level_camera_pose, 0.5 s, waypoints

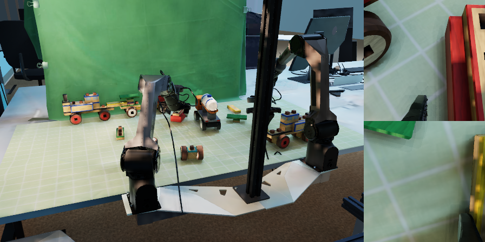R 347 482 1188, 0 100 1, 100 0 4, 31. L -17 468 1322, 21 71 68, 96 0 -29, 78. Camera 499, 0 36 93, 100 0 0
R587620547500600501600500504031 L496617581521571568596500471078

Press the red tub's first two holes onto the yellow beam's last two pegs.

R587621547500600500600500504019 L496618580521571567596500471040
